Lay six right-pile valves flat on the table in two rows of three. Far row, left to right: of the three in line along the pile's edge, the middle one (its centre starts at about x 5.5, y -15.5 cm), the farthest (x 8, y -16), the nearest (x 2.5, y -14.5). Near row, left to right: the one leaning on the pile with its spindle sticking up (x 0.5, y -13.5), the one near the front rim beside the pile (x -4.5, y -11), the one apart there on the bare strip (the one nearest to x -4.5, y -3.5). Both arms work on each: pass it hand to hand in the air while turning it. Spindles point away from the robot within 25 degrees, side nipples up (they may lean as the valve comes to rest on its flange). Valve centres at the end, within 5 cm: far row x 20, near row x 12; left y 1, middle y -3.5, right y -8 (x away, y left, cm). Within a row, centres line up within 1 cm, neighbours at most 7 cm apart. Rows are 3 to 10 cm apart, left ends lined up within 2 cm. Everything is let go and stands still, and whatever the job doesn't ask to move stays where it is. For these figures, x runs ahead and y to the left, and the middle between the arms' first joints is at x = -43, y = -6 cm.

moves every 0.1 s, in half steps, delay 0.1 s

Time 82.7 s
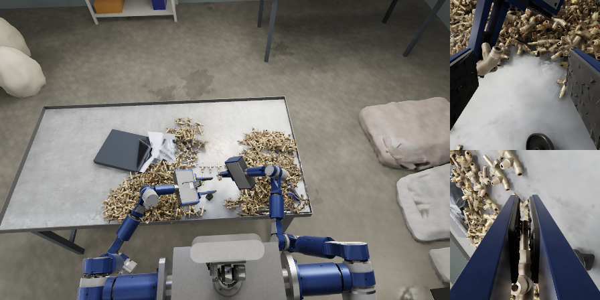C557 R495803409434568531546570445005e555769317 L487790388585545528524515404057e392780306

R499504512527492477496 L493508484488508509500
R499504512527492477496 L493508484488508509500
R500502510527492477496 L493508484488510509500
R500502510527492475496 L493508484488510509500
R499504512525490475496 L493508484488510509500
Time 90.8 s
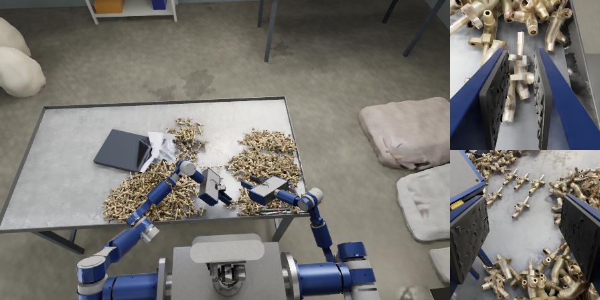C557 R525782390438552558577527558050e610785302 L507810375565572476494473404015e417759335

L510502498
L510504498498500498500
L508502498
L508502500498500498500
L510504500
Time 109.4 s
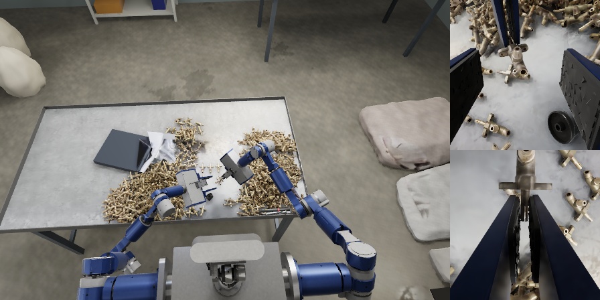C557 R499802406459590512438463569005e577751345 L487791392563562546533532411041e399780309

L521516519502502500490
L517512513
L517512513
L515510511500502500500
L511508511
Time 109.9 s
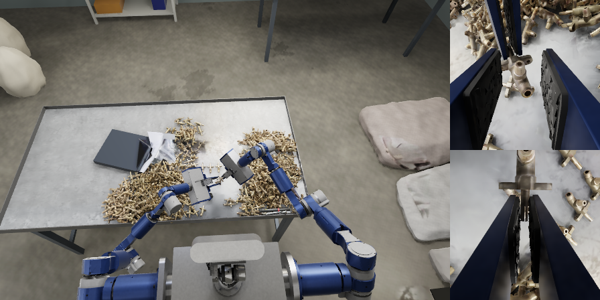C557 R499802406459590512438463569005e577751345 L492795397564562546532533411024e402780311

L508508508
L508506504
L508506504
L508506504
L508506504
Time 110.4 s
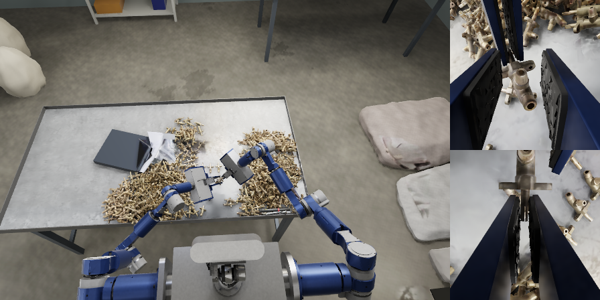C557 R499802406459590512438462569005e577751345 L495797398564562546531533411024e404779312

L506506504
L502502502500500500477
L500500500500500500477
L502500500500500500494
L500500500500500500494
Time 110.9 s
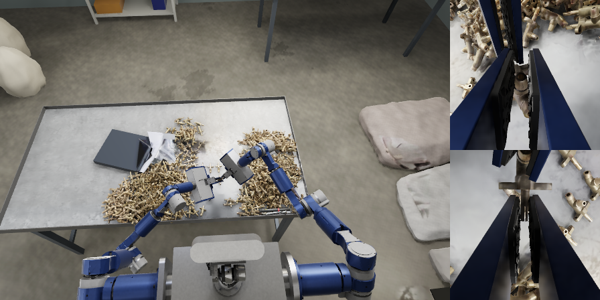C557 R499802406459590512437462568005e577751345 L495798399564562546531533411008e405779312

L500500500500500500494
hold
hold
hold
hold
R500500500500498500514
R500502500500498500510
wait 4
R508486498
R514470497
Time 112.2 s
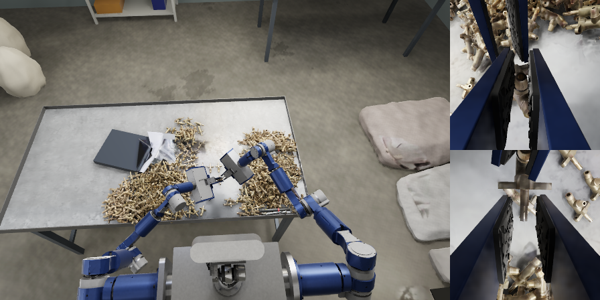C557 R500802405459590512437463568015e578751345 L496798399564562546531533411008e405780312

R520470491500504500500 L494502506498484496494
R527474487498508500500 L485506511496470492494
R535478480496512502500 L483510511496466490494
R541482474496516502500 L486512509495466488494
R546482470496518502500 L484510509495466488494
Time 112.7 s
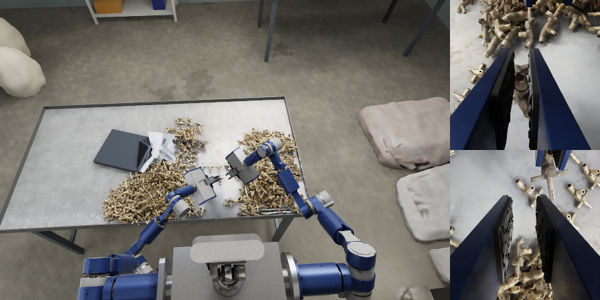C557 R506795402459590513443464573015e583754345 L493799402557559557551529419008e412784304

R548486468496520502500 L483510511497466486494
R550486468496520502535 L483512511499466486494
R550486468494520504535 L486510509499466486494
R550486468494520504513 L486508509499466484494
R550486468496520502500 L483508511501468482494
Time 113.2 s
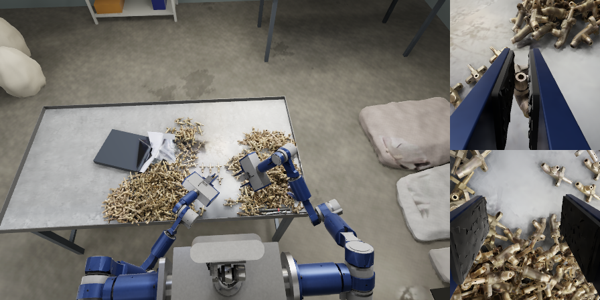C557 R519790393459590517459466585050e593761340 L489800405543553573578519440008e426787289

R550486468496520502500 L483512511501468482494
R548486468494520504500 L486516507501468482494
R543488472494518504500 L488520507503476486494
R537490476496516502500 L490526505502484490494
R529490479498512502500 L494520504502488492494
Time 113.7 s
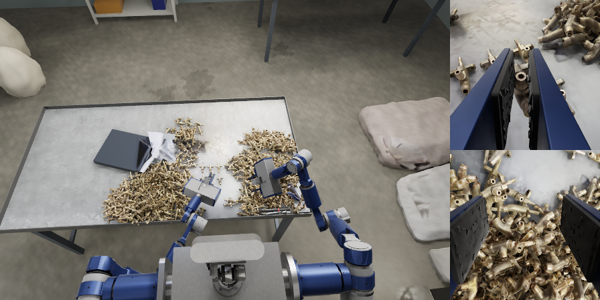C557 R532786385460590520477469592050e600766336 L485804408530546584593506464008e440785277

R517496489 L496512502500494496494
R514498493498506500500 L500514500
R516494491498508502500 L500518500500498500494
R514494491 L498516500
R512498493498504500500 L498514500500498498494
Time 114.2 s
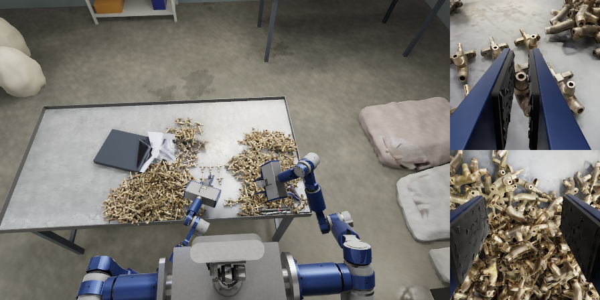C557 R537784382460589521484470594050e603767334 L484808409527545585595504468008e443784274

R508498494 L500512500
R508498494500504500500 L500510500
R508498494500504502500 L498508502
R508498494498504502500 L498510500500498500494
R508498494 L500508500
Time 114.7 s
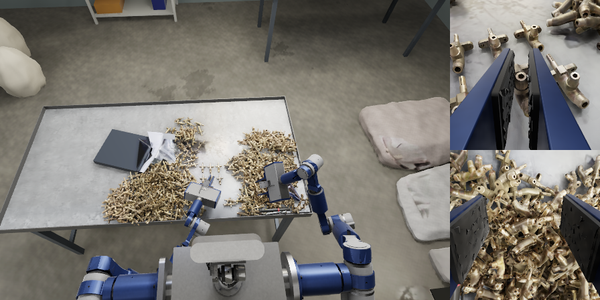C557 R539784381460589522488471595050e604768333 L484811409526545585595503469008e444784273

R504498496 L500504500
hold
hold
hold
R528490501 L498506498
R558482503 L496510496
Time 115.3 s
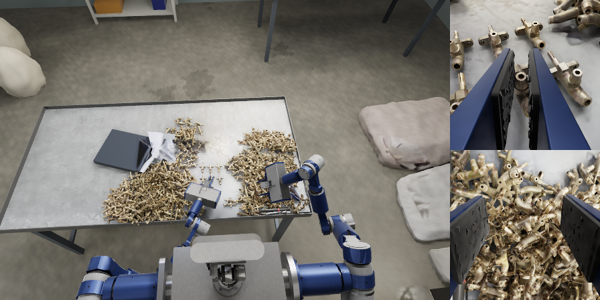C557 R541783380460589521489472595050e605768333 L484812409526545586595503470008e444784273

R540488502 L498508498
R540486504 L498506498
R558480503 L496510496
R542488502 L496508496
R512496501
